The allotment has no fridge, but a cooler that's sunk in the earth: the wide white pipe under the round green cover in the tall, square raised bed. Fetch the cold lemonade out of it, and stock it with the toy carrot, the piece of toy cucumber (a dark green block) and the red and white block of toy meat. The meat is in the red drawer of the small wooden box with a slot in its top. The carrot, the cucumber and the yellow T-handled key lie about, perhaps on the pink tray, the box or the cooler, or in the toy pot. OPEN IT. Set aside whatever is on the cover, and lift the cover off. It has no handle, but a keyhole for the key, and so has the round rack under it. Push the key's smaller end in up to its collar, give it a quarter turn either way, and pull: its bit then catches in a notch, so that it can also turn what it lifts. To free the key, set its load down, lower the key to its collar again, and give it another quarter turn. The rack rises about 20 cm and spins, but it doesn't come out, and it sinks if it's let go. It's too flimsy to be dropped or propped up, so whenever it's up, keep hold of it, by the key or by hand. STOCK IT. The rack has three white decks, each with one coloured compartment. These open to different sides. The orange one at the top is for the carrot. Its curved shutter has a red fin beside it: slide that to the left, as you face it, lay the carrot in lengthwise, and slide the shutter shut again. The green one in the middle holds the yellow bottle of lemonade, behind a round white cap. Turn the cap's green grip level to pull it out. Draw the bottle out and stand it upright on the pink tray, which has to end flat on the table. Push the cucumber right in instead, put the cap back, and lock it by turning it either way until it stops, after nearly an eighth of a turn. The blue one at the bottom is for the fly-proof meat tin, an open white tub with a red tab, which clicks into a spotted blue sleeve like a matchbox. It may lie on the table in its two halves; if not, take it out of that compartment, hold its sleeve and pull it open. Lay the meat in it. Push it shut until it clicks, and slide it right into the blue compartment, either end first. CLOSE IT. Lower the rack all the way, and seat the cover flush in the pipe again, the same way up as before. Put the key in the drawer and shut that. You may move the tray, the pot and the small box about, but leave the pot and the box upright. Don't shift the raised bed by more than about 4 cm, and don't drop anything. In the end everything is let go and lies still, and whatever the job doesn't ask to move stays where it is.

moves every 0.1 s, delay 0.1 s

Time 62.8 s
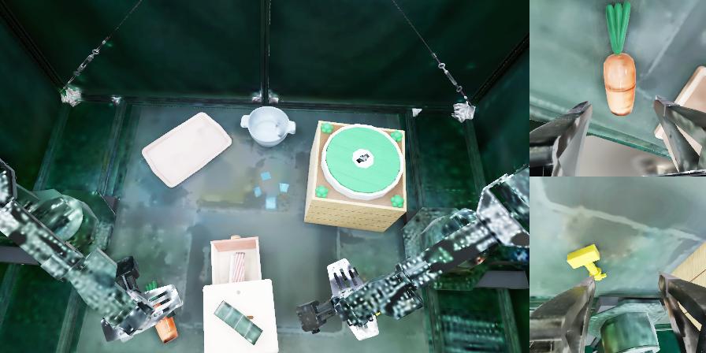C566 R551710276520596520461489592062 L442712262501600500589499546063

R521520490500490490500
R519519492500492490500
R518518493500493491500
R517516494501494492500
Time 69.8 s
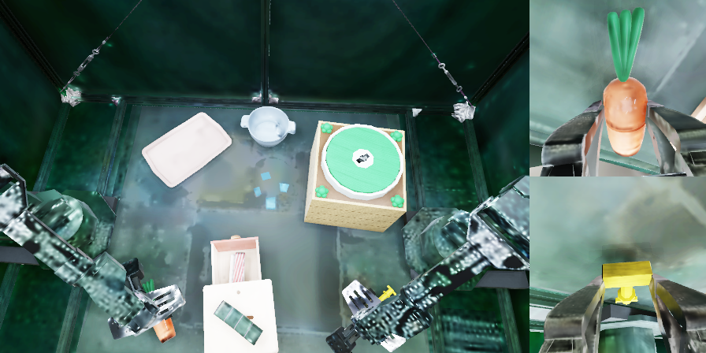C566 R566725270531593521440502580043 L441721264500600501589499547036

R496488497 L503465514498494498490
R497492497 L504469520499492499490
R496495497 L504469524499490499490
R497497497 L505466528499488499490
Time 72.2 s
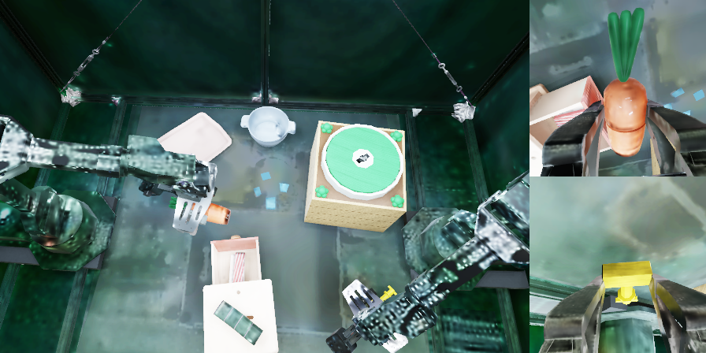C566 R565721270529593520440502580043 L469695318500600501525499597035

L528516527500488499490
L521511520500491498490
L521512519500492499490
L524516520500491499490
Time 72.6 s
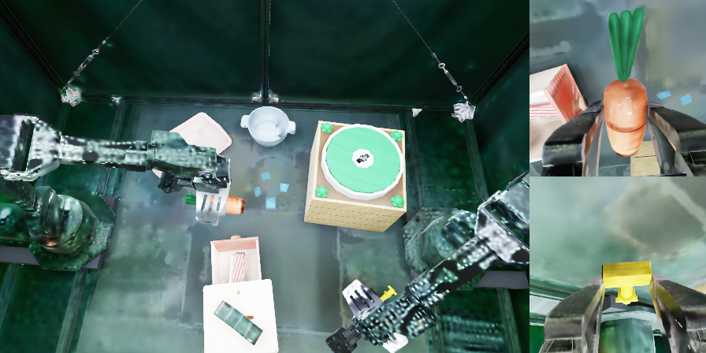C566 R565721270529593520440502580043 L476701324500600501514499599035

L529518523500490498490
L521512519501492498490
L521513518501493498490
L524516518500492498490
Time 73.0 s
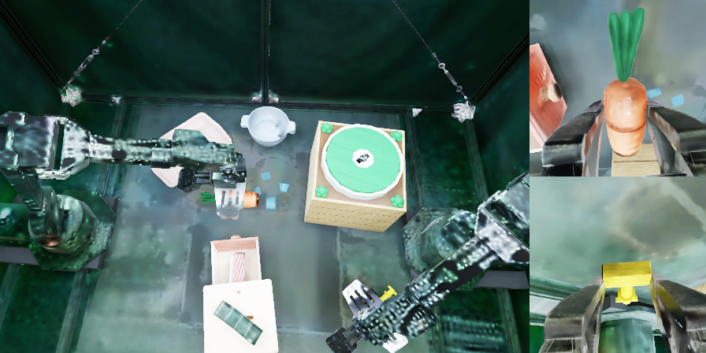C566 R565721270529593520440502580043 L484707329500600501504499600035

L528521522500491499490
L521513518500493499490
L518514515500494499490
L518515513500495498490
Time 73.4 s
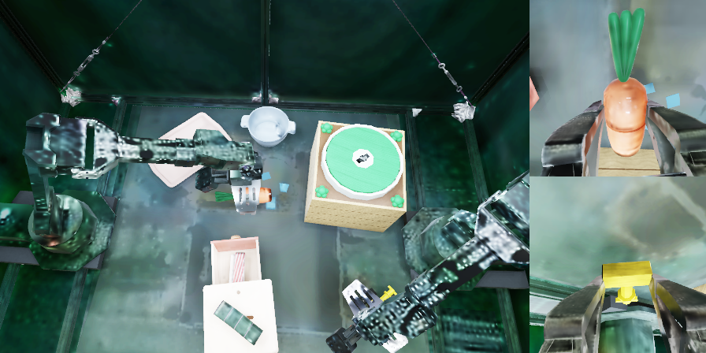C566 R565721270529593520440502580043 L492715334499600501495499600035

L517517513500495498490
L513511511501496498490
L509509508501497498490
L507508506
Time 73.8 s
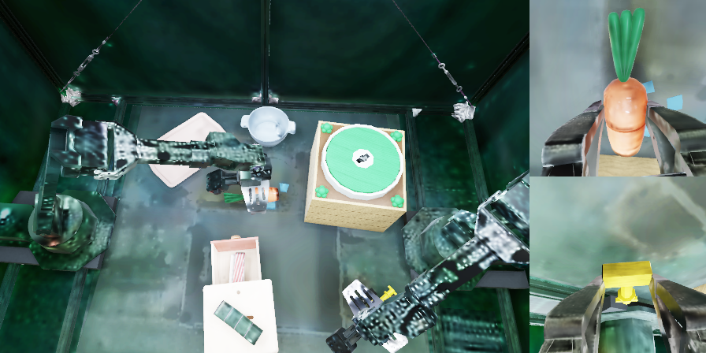C566 R565721270529593520440502580043 L497722337499600501491499600035

L506507506
L504505506
L504502505
L503502505
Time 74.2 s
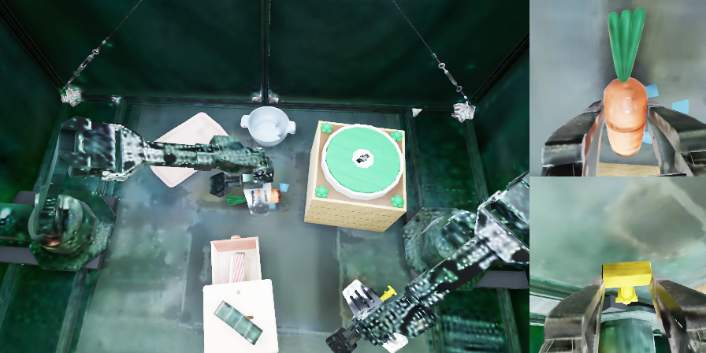C566 R565721270529593520440502580043 L498726337499600501490499599035

L502502504
L502502504
L501501504
L500500505
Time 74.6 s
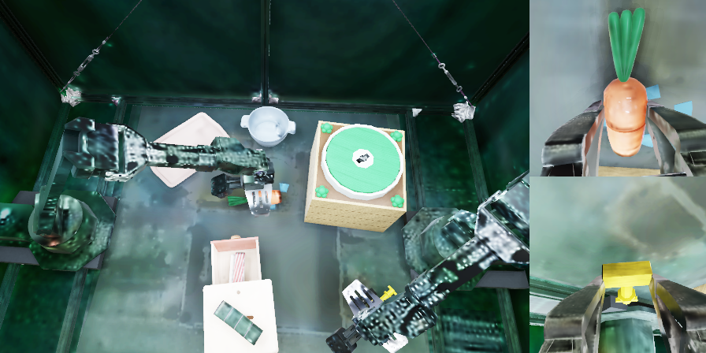C566 R565721270529593520440502580043 L498728337500600501490499599035

L500500504
L500500504
L500500504
L499500504
L499500503500499499525
L500500503500499499525
L498500504500499500521
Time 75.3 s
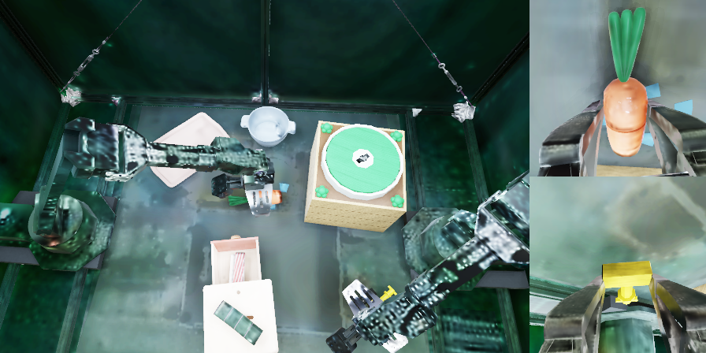C566 R565721270529593520440502580043 L499728338501600502490499599047

L498499502
L499498501
L500497499
L500498500
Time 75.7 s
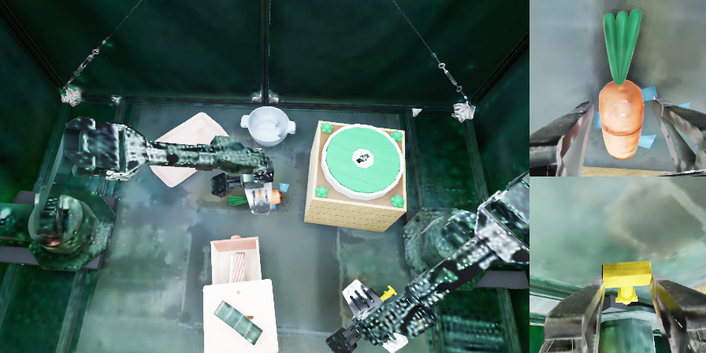C566 R565721270529593520440502580043 L498728338501600502489499599059

L501497500
L501498499
L501498500
L501498499
L500498500
L501498500
hold
hold
hold
hold
hold
L501498499
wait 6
R499493503500502502490 L500494500
R499487507501504505490 L500487500
R498474515501508510490 L500474501
R498465523502510513490 L502466500
R498462527503512514490 L503468500
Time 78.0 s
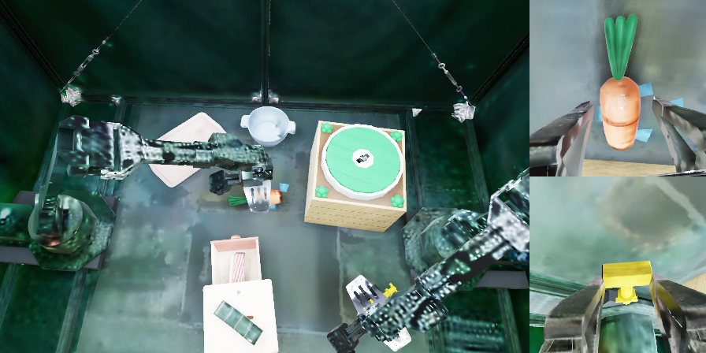C566 R565714272522596519444497583043 L498723338500600501489499599059

R497464528503512514490 L503476500
R498472524503510511490 L503485501
R499473524503510511490 L503491500
R498471525503511513490 L504495501
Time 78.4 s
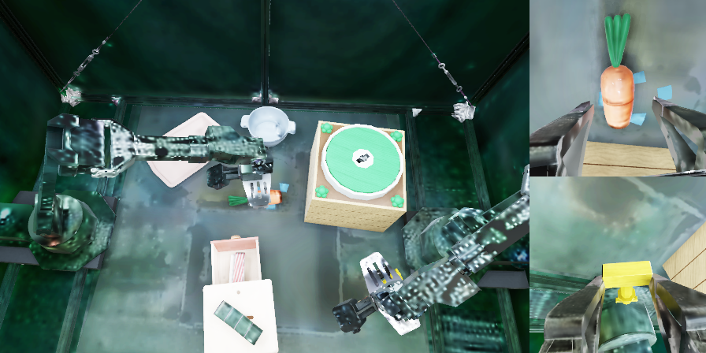C566 R564702279509598520456486589043 L497716338500600502489498599059

R498477522503509511490 L504497501
R497478523504510511490 L504497500
R497475526504512513490 L504498500
R498481522503510510490 L502498500
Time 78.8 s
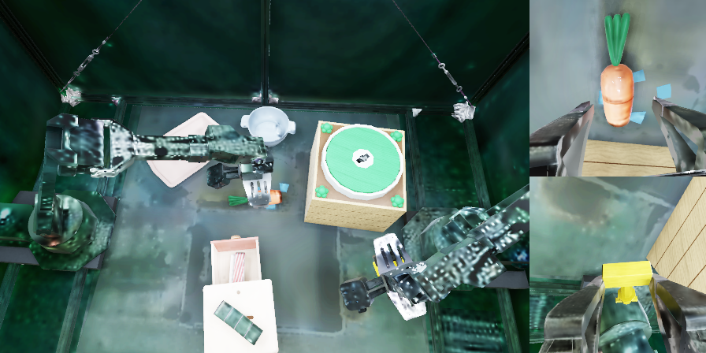C566 R563692286496597522469478593043 L498715338500600502489498599059

R497480523503510511490 L503498500
R496477525504511513490 L502499500
R496484520503509510490
R496483521503510511490
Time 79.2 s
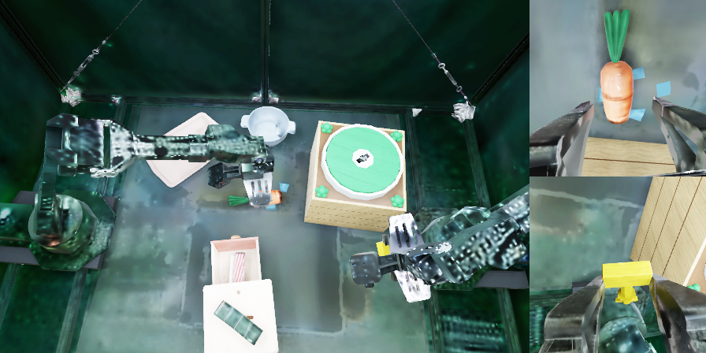C566 R563683293484595526484472595043 L498715339501600502489498599059

R495480525504512514490
R495477530504514516490
R494478532504514517490
R494480532505515517490
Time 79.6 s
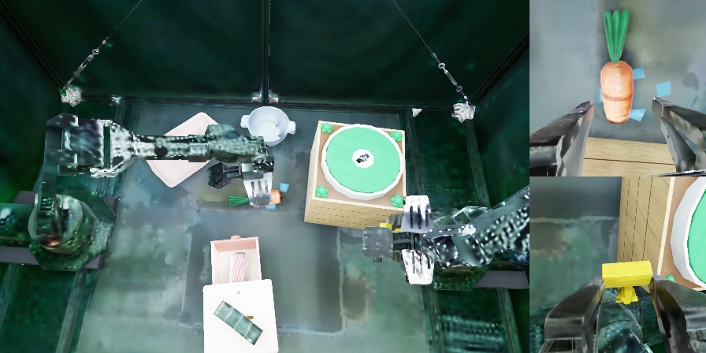C566 R562675301471590531502468595043 L498715339501600502489498599059

R494482532505515517490
R494484531505514516490
R494486532505515517490
R494489531505515517490
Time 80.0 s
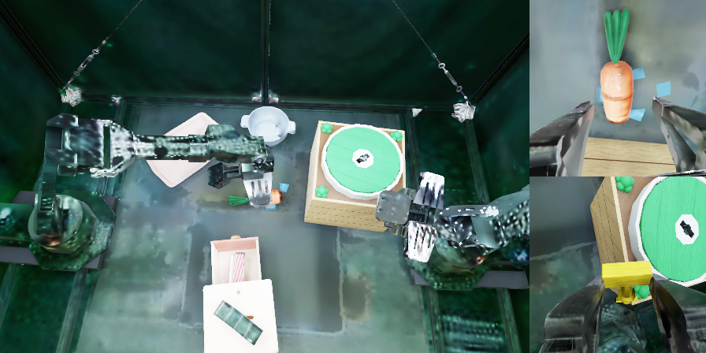C566 R561668311458581541525467591043 L498715339501600502489498599059

R493490531505514517490
R493493531505514516490
R494494531505514516490
R494496531505514517490
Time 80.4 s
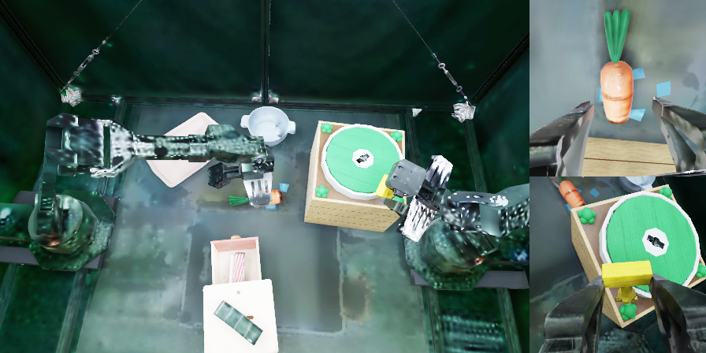C566 R560663322449567553550473582043 L498715339501600502489498599059

R493498531505514517490
R494501531505514516490
R494502531505514516490
R494505529505513515490
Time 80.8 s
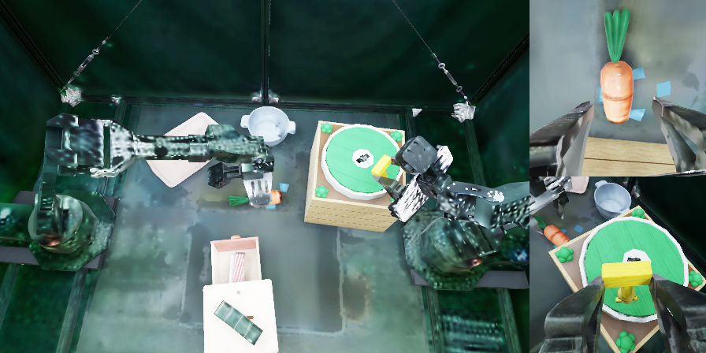C566 R559662331445555563566483573043 L498715339501600502489498599059

R494507527505512513490
R495506521504509509490
R496506517504507506490
R496508514504506505490
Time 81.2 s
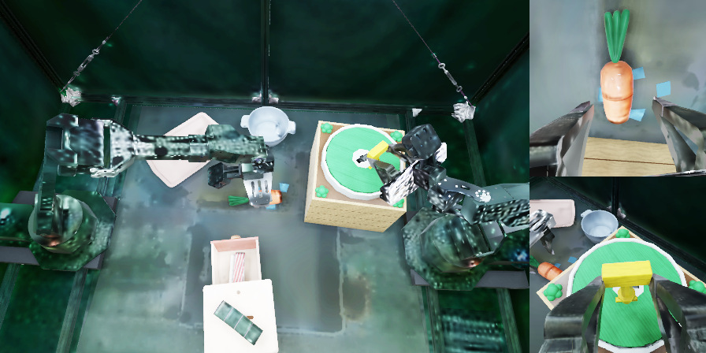C566 R558663339446543572578494562043 L498715339501600502489498599059

R496509513504506504490
R496507512503505503490
R497507510503504502490
R497508510503504502490
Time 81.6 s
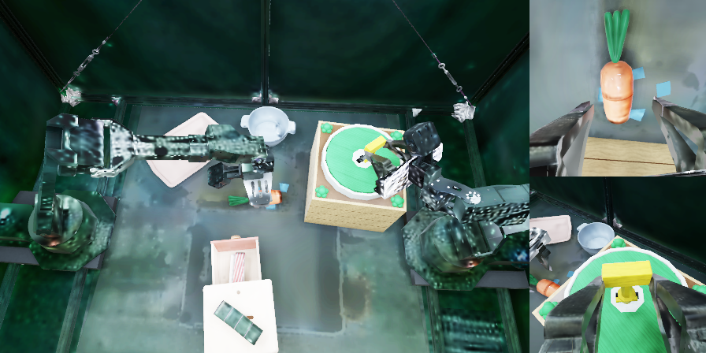C566 R558664343447536577582500557043 L498715339501600502489498599059

R497509510503504501490
R497508509502503501490
R498506506502502499490
R499506504502501498490
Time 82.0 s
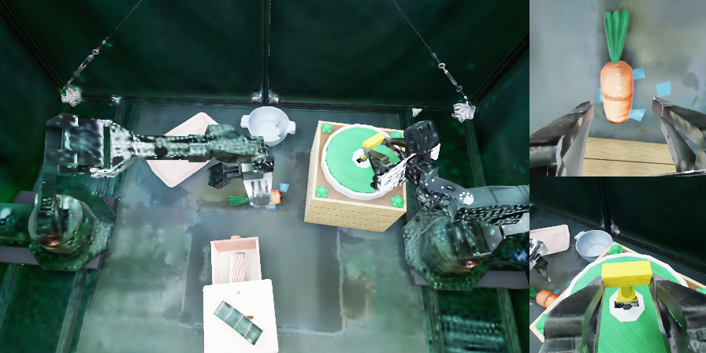C566 R558664346448533579584503554043 L498715339501600502489498599059

R498506503502501497490
R498506503502501497490
R499506502501501497490
R499504501
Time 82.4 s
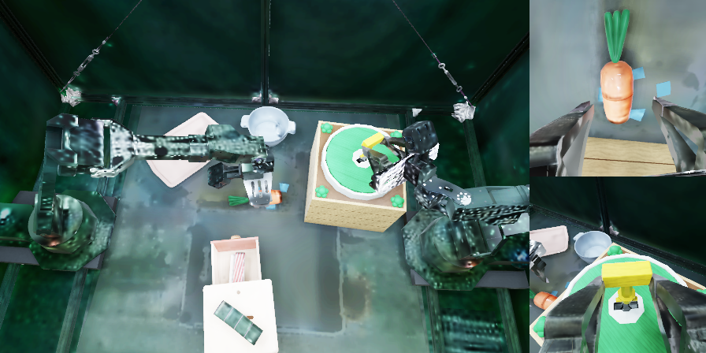C566 R557665346449532580584502553043 L498715339501600502489498599059

R500502502
hold
hold
hold
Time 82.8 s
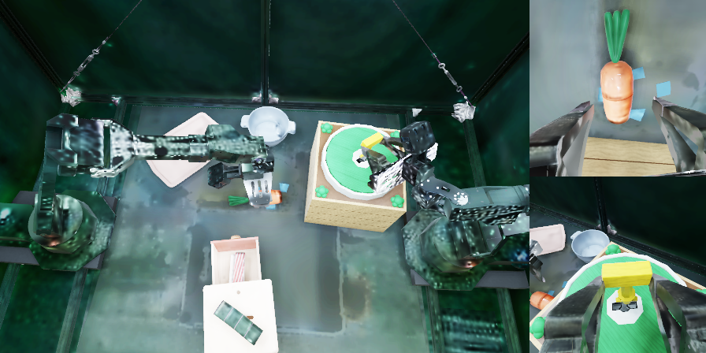C566 R557666347450533580585501553043 L498715339501600502489498599059

hold
R500501499
R500502499
R500503498499499500490
R500504497
R500504497
R499503497498499501490
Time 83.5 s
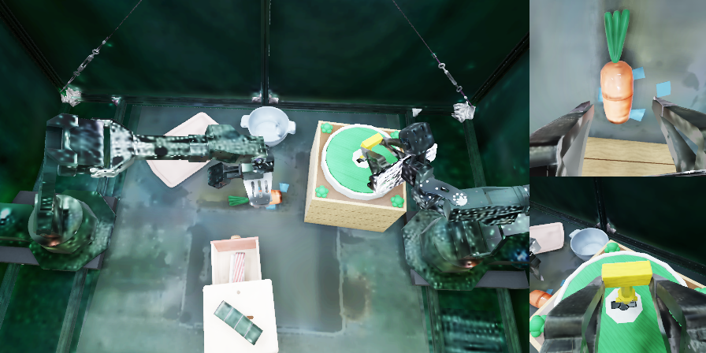C566 R558667346450534580585500553043 L498715339501600502489498599059

R499501497
R499501498
R499500498
hold
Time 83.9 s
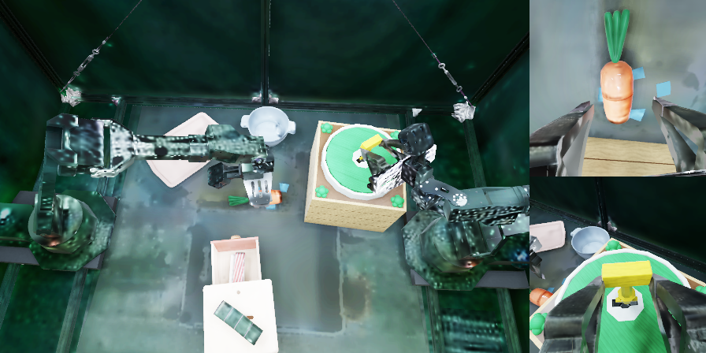C566 R557668346450534579585501553043 L498715339501600502489498599059

hold
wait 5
R501501500
R500502500
R500502500
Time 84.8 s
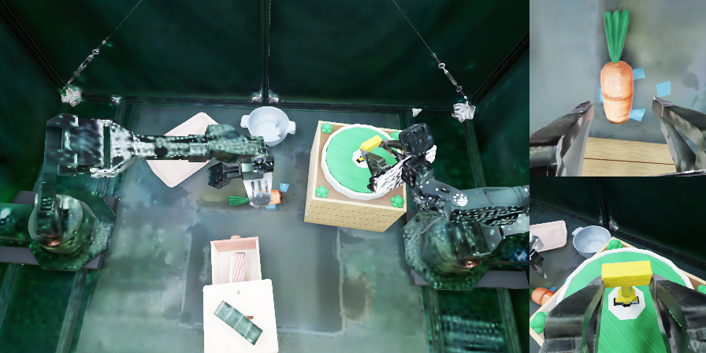C566 R557668346449534579584502554043 L498715339501600502489498599059

R500503500
R500503500
R499504500
R499504500
